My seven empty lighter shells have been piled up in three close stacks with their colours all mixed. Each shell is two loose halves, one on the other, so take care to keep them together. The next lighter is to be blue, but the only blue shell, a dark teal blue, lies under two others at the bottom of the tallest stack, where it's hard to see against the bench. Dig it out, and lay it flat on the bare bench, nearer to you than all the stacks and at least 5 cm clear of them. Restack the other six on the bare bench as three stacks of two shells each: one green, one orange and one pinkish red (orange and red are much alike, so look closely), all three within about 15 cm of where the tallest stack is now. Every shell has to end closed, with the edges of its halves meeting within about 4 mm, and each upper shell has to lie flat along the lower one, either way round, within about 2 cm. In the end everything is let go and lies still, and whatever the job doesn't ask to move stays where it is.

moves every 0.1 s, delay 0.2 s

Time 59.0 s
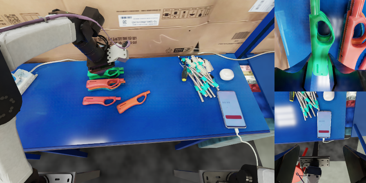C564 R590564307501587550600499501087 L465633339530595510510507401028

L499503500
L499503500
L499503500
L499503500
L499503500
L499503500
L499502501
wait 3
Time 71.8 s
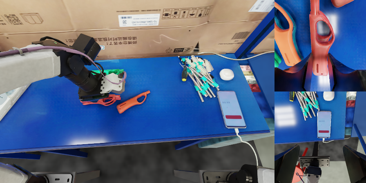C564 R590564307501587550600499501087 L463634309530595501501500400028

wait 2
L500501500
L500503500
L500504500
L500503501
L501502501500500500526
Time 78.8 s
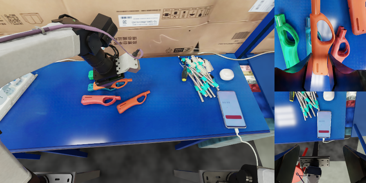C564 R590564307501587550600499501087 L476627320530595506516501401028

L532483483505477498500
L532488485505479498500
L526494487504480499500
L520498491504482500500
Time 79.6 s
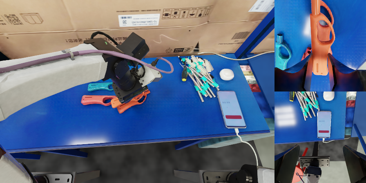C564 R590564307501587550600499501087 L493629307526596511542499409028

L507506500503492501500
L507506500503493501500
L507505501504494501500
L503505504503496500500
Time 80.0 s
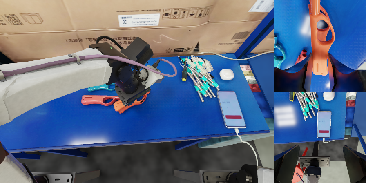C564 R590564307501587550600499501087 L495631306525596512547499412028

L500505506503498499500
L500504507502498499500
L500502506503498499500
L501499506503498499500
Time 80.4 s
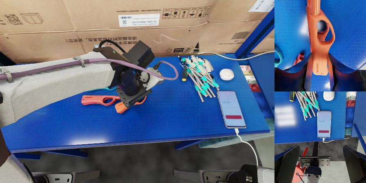C564 R590564307501587550600499501087 L496633305525596512548499412028

L501498505
L501497506
L501497505
L501497505
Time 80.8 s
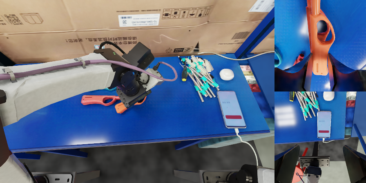C564 R590564307501587550600499501087 L496634305525596513548499412028

L500497505
L500497505
L500497505
L500497505
L500497505
L500497504
L500497503
L499497503
L499497502
L499497502
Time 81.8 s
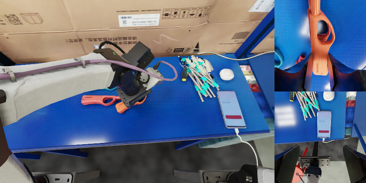C564 R590564307501587550600499501087 L496634306526596514549500413028

L499497502
L499497502
L499497502
L500497502
L500497502
L500497501
L500497501
L500498501
L500499501
L500501501
hold
L500501501
L500500501500499500523
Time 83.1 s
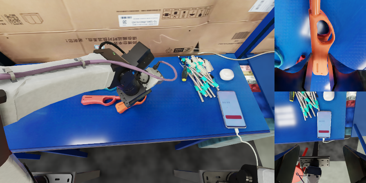C564 R590564307501587550600499501087 L496635306526596514549500413028

L500500501500499500523
L500500500500499500517
hold
hold
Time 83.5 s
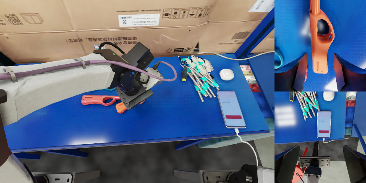C564 R590564307501587550600499501087 L496635306526596514549500413050

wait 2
L500483500501500499500
L500466500503500498500
L497458503503501498500
L496451507504503497500
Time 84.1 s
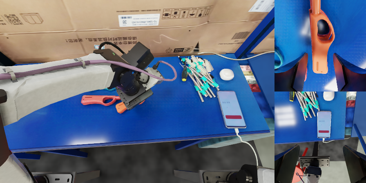C564 R590564307501587550600499501087 L496634306525596514549500413050

L486457514504507497500
L474468517503512499500
L466486517500516501500
L467497516497519502500
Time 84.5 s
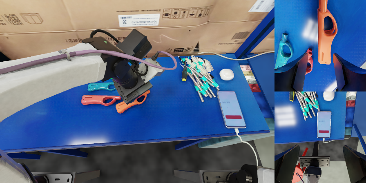C564 R590564307501587550600499501087 L492625311527595518549503413050

L471502514496521501500
L472502515496523500500
L471502516496524499500
L474501514496523499500
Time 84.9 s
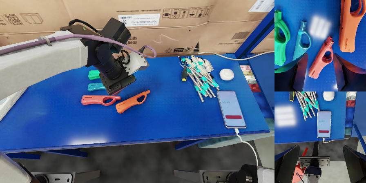C564 R590564307501587550600499501087 L479625318526596514538504408050

L478502512496522498500
L484504509496521498500
L487506506496519498500
L494504501496514498500
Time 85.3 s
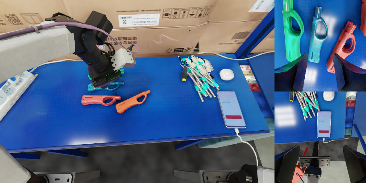C564 R590564307501587550600499501087 L469627325526596510523503403050

L500506498496511497500
L504508497497509497500
L504510497497508496500
L503512498497507497500
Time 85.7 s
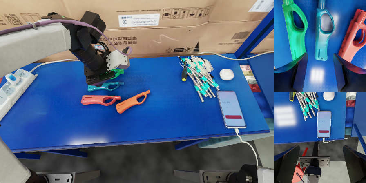C564 R590564307501587550600499501087 L465629326526596507515503401050

L502514497497506497500
L502515497496505497500
L503513496496505497500
L504512496497504497500
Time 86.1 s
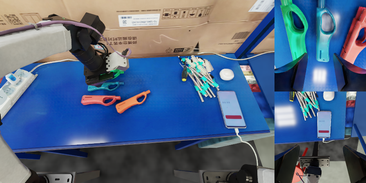C564 R590564307501587550600499501087 L464631327526596506512503401050

L505512495497504496500
L506510494497504497500
L506507495497504497500
L506506495497504497500
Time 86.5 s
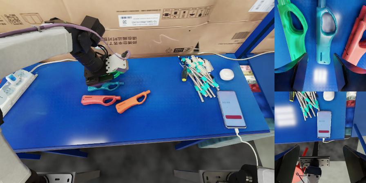C564 R590564307501587550600499501087 L464633327527596506512503401050

L506506495496503497500
L505506495496503497500
L505506494496503497500
L506505495497503497500
L506505495497503497500
L505505494496503497500
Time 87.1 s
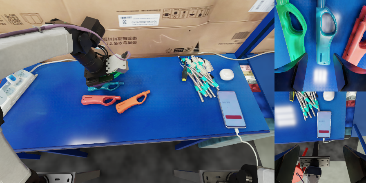C564 R590564307501587550600499501087 L464633327527596506512503401050

L505505494496503497500
L505505494496503497500
L505505494496503497500
L505505495497503497500
L509507493497504497500
L512509492498505498500
L512511491497505498500
L511513491497505497500
L508513493497504497500
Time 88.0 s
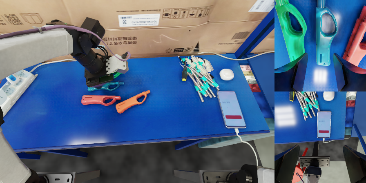C564 R590564307501587550600499501087 L464634327527596506511503401050

L505513494496503497500
L503512496496502497500
L503511496497502497500
L504511495497503497500
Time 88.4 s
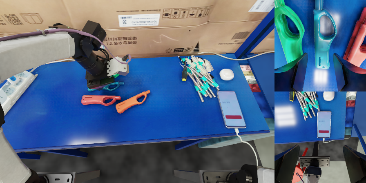C564 R590564307501587550600499501087 L464636327527596506511503401050

L504511495496503497500
L505509495497503497500
L505508495497503497500
L505506495497503497500
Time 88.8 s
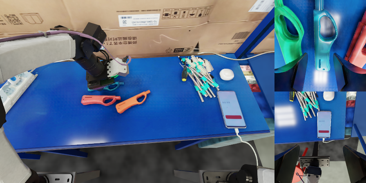C564 R590564307501587550600499501087 L464638327527596506511503401050

L505505495496503497500
L505505495496503497500
L505505495496503497500
L505504495497503497500
L505504496497503497500
L505504496497503497500
L505504495497503497500
L505504495497503497500
L505504495497503497500
L505504495497503497500
L504500494496503498500
L503496494495503499500
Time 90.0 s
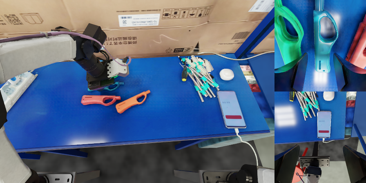C564 R590564307501587550600499501087 L464639327527596506511503401050

L504496496496502499500
L504496497497502498500
L504500498498502498500
L504504497498502498500
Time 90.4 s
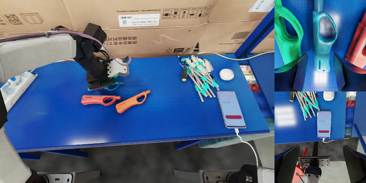C564 R590564307501587550600499501087 L465638327527596506511503401050

L504505497498502498500
L504505497498502498500
L504505497498502498500
L504505496498502498500
L503505495497502498500
L503505495497502498500
L503504495497502498500
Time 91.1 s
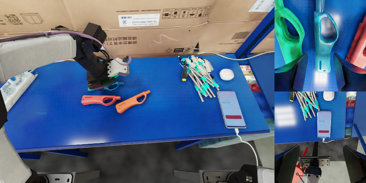C564 R590564307501587550600499501087 L465638327527596506511503401050

L503504496497502498500
L503504496497502498500
L503504496497502498500
L503504496498502498500
L504504497498502498500
L503504497498502498500
L503503497498502499500
L502503497
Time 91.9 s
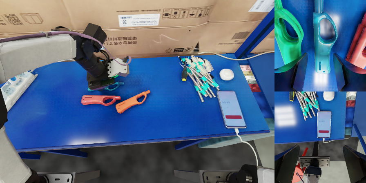C564 R590564307501587550600499501087 L465638327528596505510503401050

L502503497
L502502498
L502502498
L502502498
L502502498
L502502498
L502502498
L502501498
hold
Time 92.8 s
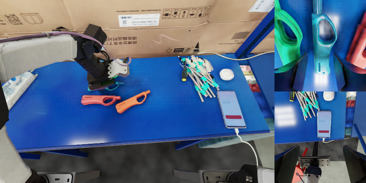C564 R590564307501587550600499501087 L465639326529596504509502400050

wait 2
L500500499500500500494
L500500500500500500494
L500500500500500500488
L500499500500500500488
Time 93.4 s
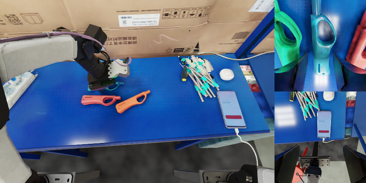C564 R590564307501587550600499501087 L466639326529596504509501400045

L500500499500500500488
L500500500500500500488
L500499500500500500488
L500500500500500500488
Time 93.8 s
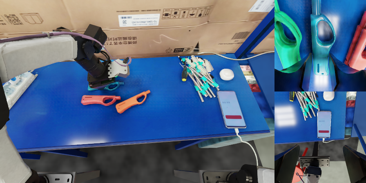C564 R590564307501587550600499501087 L466639326529596504509501400029

L500500500500500500494
L500500500500500500494
L500482500502500500494
L500464501503500499504
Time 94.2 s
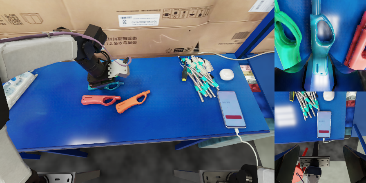C564 R590564307501587550600499501087 L466639326529596504509501400028

L503453494503500499500
L507443488504499498500
L502449475503499500500
L496461463502498502500
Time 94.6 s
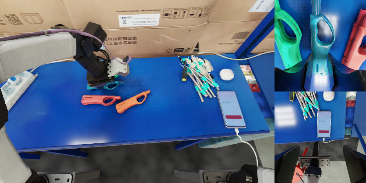C564 R590564307501587550600499501087 L465634325529596504509501400028

L492476461500498503500
L490487454500497503500
L493490456503497501500
L496489467505497501500
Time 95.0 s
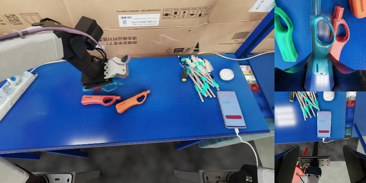C564 R590564307501587550600499501087 L465627315530595504508501400028

L498487473508497500500
L498489475508496500500
L495492469506496500500
L495492466506496500500
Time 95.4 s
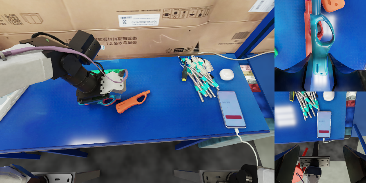C564 R590564307501587550600499501087 L464626301530595503507501400028

L495493465506496500500
L495495466506496500500
L496500469505496500500
L496505474505495500500
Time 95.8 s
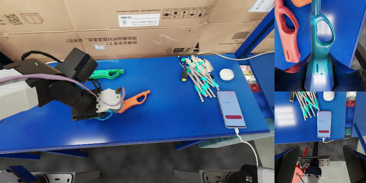C564 R590564307501587550600499501087 L463627287530595502506501400028

L496507479505495500500
L498509487506495500500
L499508496507495499500
L500508501507496499500
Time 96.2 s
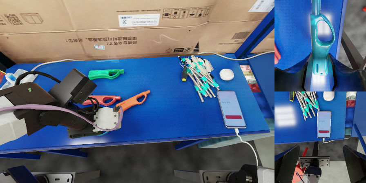C564 R590564307501587550600499501087 L462630276530595501506500400028

L501505504507496499500
L502503506506497499500
L501502507505497500500
L500503506503498500500
